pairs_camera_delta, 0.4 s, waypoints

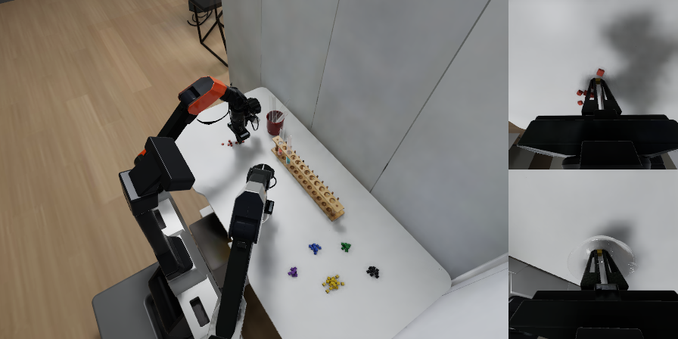R 16 171 1110, 1 57 82, 97 18 -13, 7. L -67 -127 1323, 0 57 82, 59 66 -46, 7. Camera 1025, -1 -57 -82

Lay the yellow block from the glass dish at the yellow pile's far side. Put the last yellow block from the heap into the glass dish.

R: position x=+1 y=-10 z=-17 rotation rx=-0.2 ry=-0.3 rz=-0.2 grip=-5 | L: position x=+0 y=-7 z=-17 rotation rx=+0.0 ry=+0.6 rz=+0.6 grip=-6
